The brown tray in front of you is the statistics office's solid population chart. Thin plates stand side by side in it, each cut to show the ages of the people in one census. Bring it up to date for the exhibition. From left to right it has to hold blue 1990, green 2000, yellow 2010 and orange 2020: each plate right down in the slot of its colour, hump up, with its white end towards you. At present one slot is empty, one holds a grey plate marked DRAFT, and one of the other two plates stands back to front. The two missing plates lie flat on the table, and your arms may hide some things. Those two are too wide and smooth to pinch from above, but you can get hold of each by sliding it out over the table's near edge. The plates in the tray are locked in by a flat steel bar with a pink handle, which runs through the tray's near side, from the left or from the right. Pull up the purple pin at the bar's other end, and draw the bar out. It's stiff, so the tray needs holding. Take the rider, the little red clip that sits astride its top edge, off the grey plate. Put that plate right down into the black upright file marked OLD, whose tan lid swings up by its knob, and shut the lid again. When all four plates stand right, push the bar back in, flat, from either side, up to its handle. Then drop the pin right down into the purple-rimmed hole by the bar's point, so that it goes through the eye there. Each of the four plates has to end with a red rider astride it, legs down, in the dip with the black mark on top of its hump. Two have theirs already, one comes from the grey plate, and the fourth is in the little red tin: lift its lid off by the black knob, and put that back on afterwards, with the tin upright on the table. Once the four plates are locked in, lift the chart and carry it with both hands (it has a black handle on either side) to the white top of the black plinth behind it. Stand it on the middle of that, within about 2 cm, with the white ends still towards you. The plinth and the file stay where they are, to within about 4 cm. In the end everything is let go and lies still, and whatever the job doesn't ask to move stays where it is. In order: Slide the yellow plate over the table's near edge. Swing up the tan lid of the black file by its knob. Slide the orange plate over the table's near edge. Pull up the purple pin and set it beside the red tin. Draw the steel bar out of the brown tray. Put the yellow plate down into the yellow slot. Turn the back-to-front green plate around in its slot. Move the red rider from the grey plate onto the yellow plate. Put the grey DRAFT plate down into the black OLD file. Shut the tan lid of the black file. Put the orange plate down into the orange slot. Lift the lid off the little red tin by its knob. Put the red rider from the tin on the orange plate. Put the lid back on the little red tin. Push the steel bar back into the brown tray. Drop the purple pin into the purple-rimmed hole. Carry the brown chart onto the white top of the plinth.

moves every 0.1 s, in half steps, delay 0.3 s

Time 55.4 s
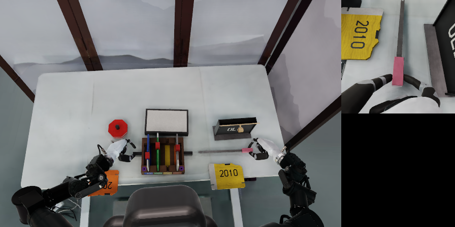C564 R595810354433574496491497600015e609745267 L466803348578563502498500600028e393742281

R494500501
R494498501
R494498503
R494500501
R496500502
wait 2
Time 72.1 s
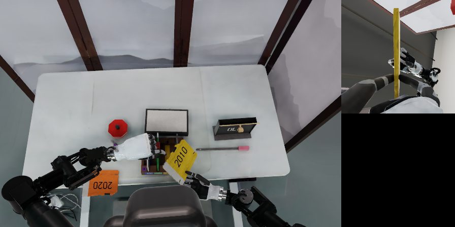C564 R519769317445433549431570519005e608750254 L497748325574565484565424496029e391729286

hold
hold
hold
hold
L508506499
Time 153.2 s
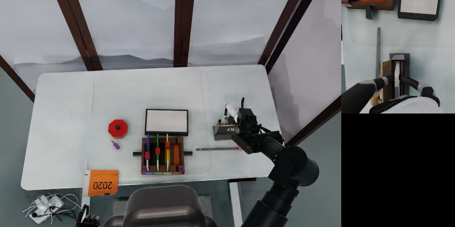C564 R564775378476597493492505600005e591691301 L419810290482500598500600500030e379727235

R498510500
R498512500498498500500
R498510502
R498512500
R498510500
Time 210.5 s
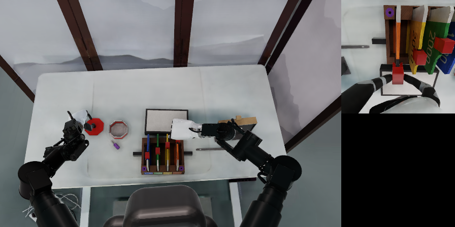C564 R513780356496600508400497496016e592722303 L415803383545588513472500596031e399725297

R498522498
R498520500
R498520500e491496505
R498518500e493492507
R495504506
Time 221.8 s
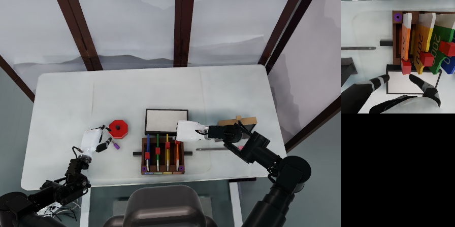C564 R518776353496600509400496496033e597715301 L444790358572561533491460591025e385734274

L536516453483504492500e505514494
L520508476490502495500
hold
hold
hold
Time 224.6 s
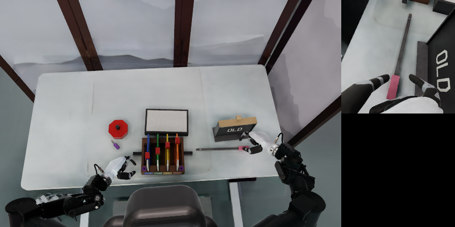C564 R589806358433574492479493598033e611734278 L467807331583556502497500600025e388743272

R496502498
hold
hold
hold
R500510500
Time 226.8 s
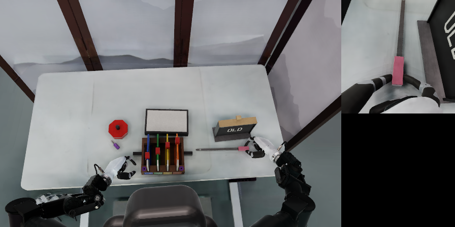C564 R593816357431572497490494599015e608740277 L467807331583556502497500600025e388743272

R496440429516526501490
R500480436506516501490
R509502465496504498490
R509502493
R504500498
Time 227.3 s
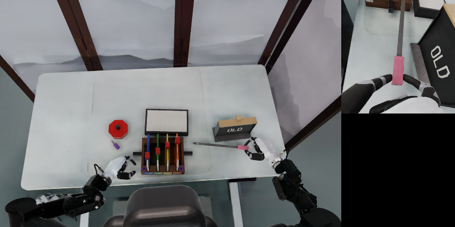C564 R588800351428569512502484599015e617730264 L467807331583556502497500600025e388743272

R504500500
R504500500
R504500500
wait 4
R487526469496494502490e499506492
R458568406488480501490e498516478
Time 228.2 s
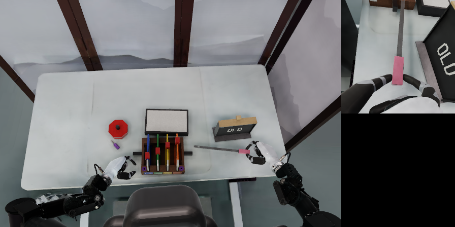C564 R589801348429569512503486599015e618728261 L467807331583556502497500600024e388743272

R446580383484476503490e499520472
R464548428488486505490e498514482
R488514479496496504490
R496500498
R496502498
R496502498
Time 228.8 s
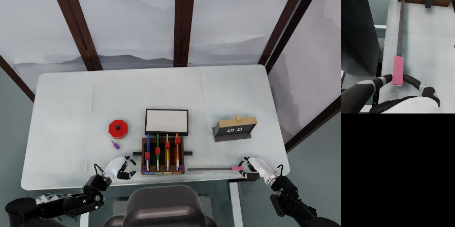C564 R583811332428569498491493599015e618730257 L467807331583556502497500600024e388743272

R496500498
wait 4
R496500500 L504502500
R496500502 L506504501
R496500502 L506504499
R496500502 L506506499
R496500502 L506506499e505518486
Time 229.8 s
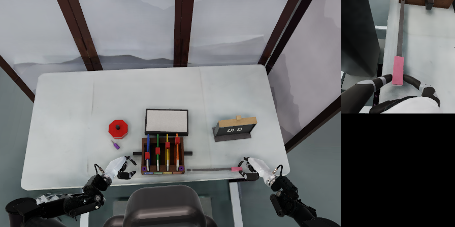C564 R582811332427569498491493599015e618730257 L467807331583555502497500600024e389743272

R496500502 L506506501e506520482
L505512492
R498500502 L505510494
R498502502 L506506499
R496502502 L506506499
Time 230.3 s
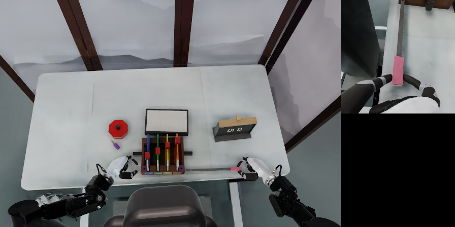C564 R581811332427569498491493599015e618730257 L469807331583556502498500600024e390746271

L506506499
R496500500 L504506498e507516487
L504506498e507518485
R498500500 L507512495
L506508497
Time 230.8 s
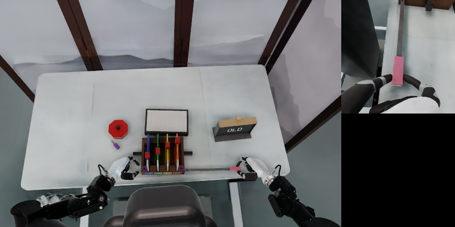C564 R580812332427569498491493599015e618731257 L470808331583556502498500600024e391748270

R498502500 L502504498
R496502500
R492500499
R492500499
R492502499 Le503508488
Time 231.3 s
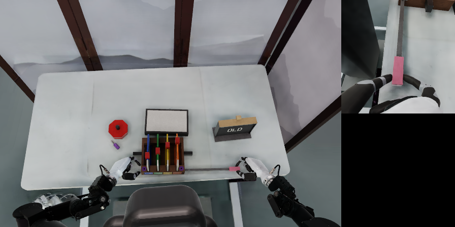C564 R579811332427569498491493599015e618731257 L472810331583555502497500600024e392750269

R492502499 Le503510488
R490502499 L500504496
R490500499
R490500499
R490500499
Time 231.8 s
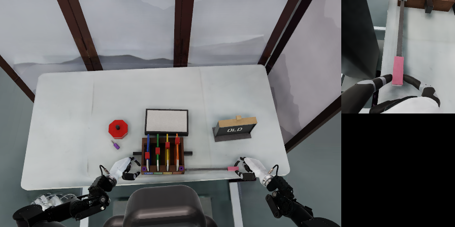C564 R578811332428569498491493599015e618731257 L471810331583556502497500600024e392751268

R490502499
R488502499
R490500499
R490500499
R490500499
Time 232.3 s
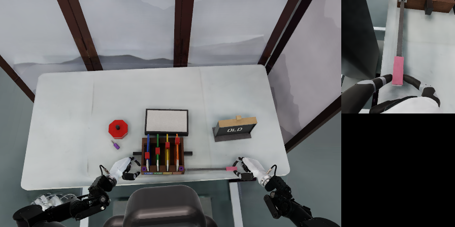C564 R576812332428569498491493599015e618731257 L471810331583556502497500600024e392751268

R490500499
R490500499 Le503508490
R490502499 Le503508490
R494502499 L500502496
hold
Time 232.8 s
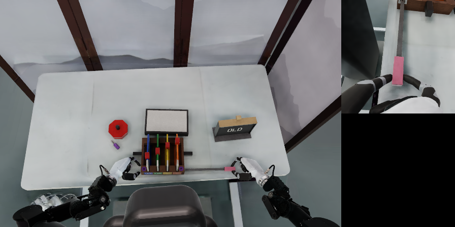C564 R574811332428569498491493599015e617731257 L471810331583556502497500600024e392751267

hold
hold
hold
hold
hold
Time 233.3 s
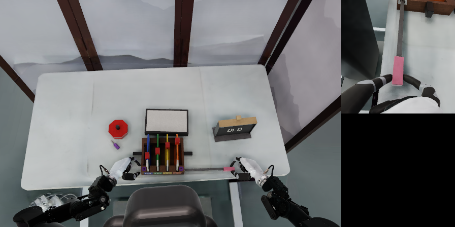C564 R574812332427569498491493599015e617731257 L471810331583556502497500600024e393752266

R486500499500502500490
R476500500 L502500500502502502500
R470500499
R482500500
R480498500
R474498500
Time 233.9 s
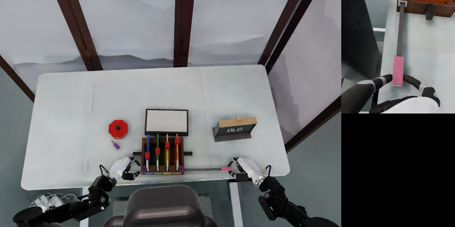C564 R570812332428569498491493599015e617732258 L471810331583556502498500600024e393752266

R470498499
R480498502
R480498502
R474498502
R470498501
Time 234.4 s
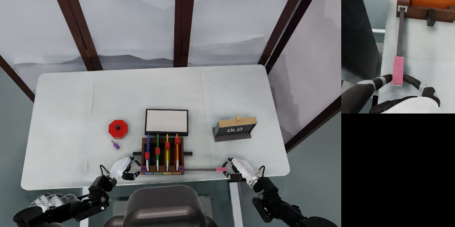C564 R564812331428569498492493599015e617734258 L471810331583556502498500600024e393752266

R480498500
R480496500
R474498502
R468498501
R480498502
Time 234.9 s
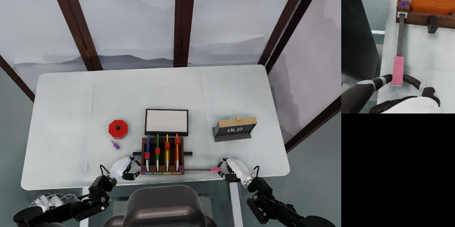C564 R559812331428569498492493599015e616735259 L472810331583556502498500600024e393752266

R480496502
R472498499
R474498500
R478498498
R476496498
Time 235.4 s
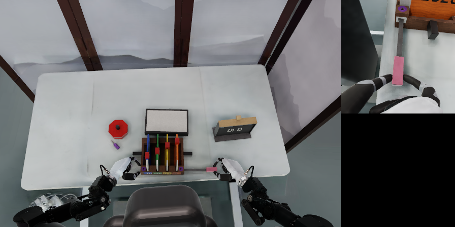C564 R554812331428570499492493599015e615737260 L471810331583556502498500600024e393752266

R472496497
R468496497
R474498498
R478498500
R468498497
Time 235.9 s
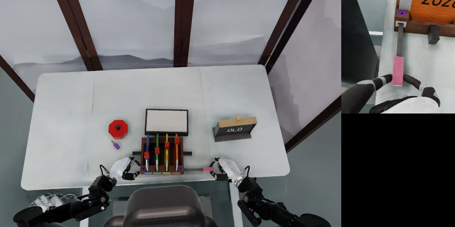C564 R550812331428570499492493599015e614739261 L471810331582557502498499600024e393752266

R466498497
R468498497
R470498497
R470498499
R472498499
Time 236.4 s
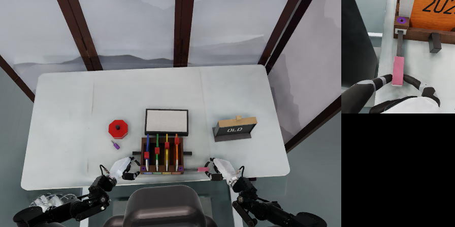C564 R545812331428570499492493599015e612742262 L471810331582557502498499600024e393752266

R476498498
R478498498
R480498498
R480498498
R482498498
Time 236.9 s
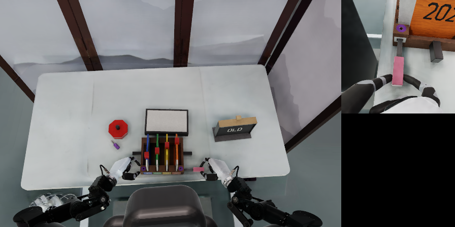C564 R539812331428569499492493599015e611744264 L471810331582557502498499600024e393752266

R484498499
R486498499
R486498499
R486498499
R488498499e495512493
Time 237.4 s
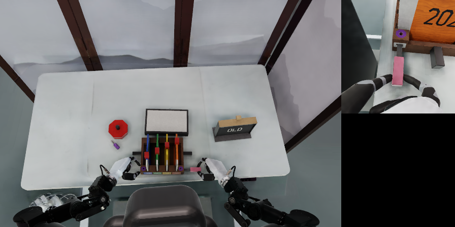C564 R536812331428569499492493599016e609746265 L471810331582557502498499600024e393752266

R488498499e495512493
R486500495
R486498497
R488498497
R486498499
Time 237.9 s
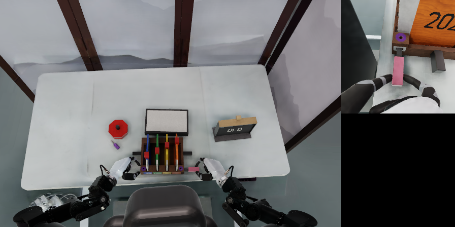C564 R534812331428570499492493599016e608747265 L471810331582557502498500600024e393752266

R486498499
R486498499
R490498499
R492498497
R494498497
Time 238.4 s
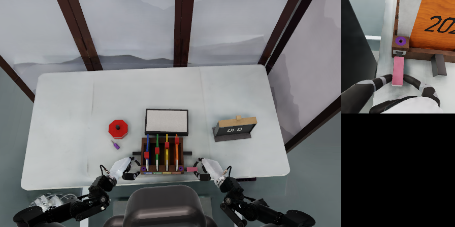C564 R532812331428569499492493599016e607749265 L471810331582557502498500600024e393752266

R494498497
R494498499
R494498499
R496498498
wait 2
R494498499
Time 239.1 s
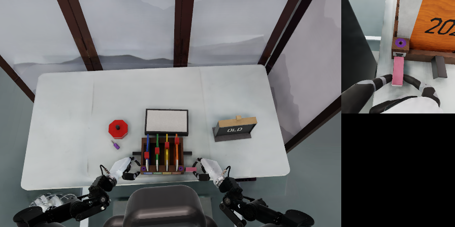C564 R531812331428569499492493599016e607749265 L471810331582557502498500600024e393752266

R492498499
R492498499
R492498499
R490500501
R492500501
R492498501
R492498501
R500500500
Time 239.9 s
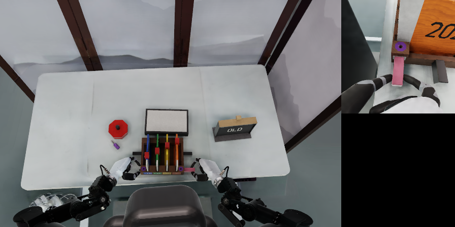C564 R530812330428569499492493599016e606750266 L471810331582556502498500600024e393752266

hold
hold
hold
hold
R502500500500500500525 L494490503500502502510
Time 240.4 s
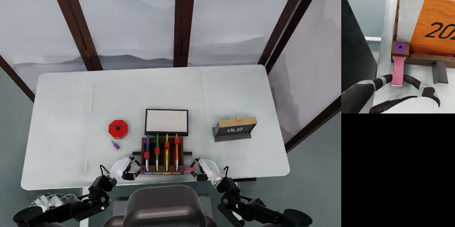C564 R529812331428569499492493599015e606750266 L471810331582557502498500600024e393752266

R502500500500500500525 L485482507500504502510
R502500500500500500516 L481474510502504504505
R506502501500502498505 L471478513503500506500
R506502501 L473478514503500506500
R506502501 L473482512
R504502502 L475482512502500504500
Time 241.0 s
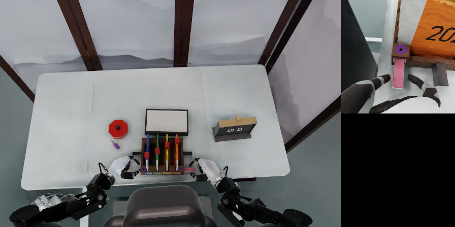C564 R529811330427569498491493599030e606750266 L470806331582557499501499600026e391749267

L479488510
R514466501 L469470531505510514500e484458525
R522430500 L455450552508518525500e480436538
R518446504 L461454551510510519500
R510482503 L478480526507500507500
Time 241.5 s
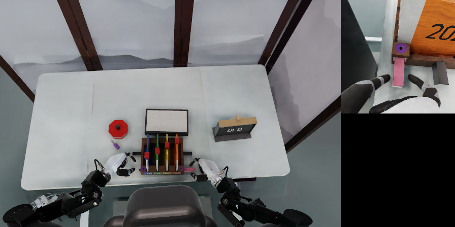C564 R529811330427569499492493599030e606749266 L467802333580560497504499600026e388745268

L489500507
L489504505
L490504503
L490504503
L492502503
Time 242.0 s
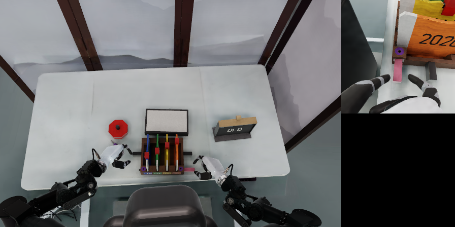C564 R532803330428569499492493599030e610744265 L463795339575566495512495599026e386738272

L494502503
hold
hold
hold
hold
